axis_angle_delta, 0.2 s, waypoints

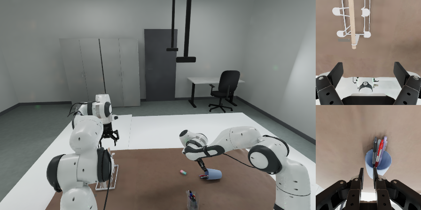R 507 -228 112, -5 -49 -87, 100 0 -6, 21. L 513 436 337, -15 -3 -99, 5 -100 3, 88. Camera -411 180 976, 93 -7 -36, -7 -100 0

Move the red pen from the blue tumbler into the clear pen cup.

right position: 2.8 0.5 -3.1; rotation: -0.83 -0.49 -0.26 9.2; gripper: 2.1
left gripper: 8.8
